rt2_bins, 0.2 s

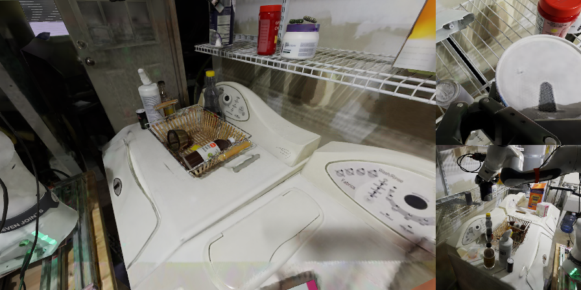R 713 44 435, 55 -43 -72, -63 -78 -2, 85. Camera 274 -544 437, 44 66 -60, 81 -58 -4

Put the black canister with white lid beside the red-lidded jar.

0 148 121 124 128 129 133 126
